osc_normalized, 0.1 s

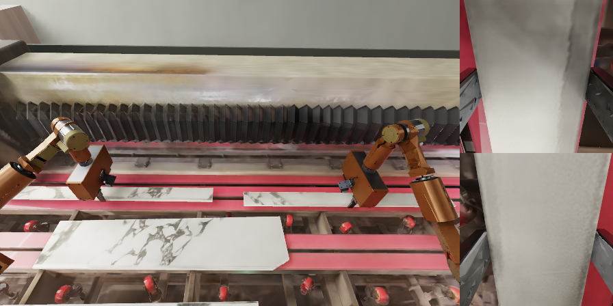R 697 -415 45, 5 0 -100, 100 0 5, 50. L 722 410 44, 5 1 -100, -100 0 -5, 50. Base. Camera 254 -2 651, 74 -2 -67, -1 -100 1

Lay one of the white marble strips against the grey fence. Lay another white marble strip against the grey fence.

[0.036, -0.005, -0.008, -0.004, -0.012, -0.006, 0.79, 0.024, 0.000, -0.007, 0.000, 0.000, 0.000, 0.84, 0.000, 0.000, 0.000]
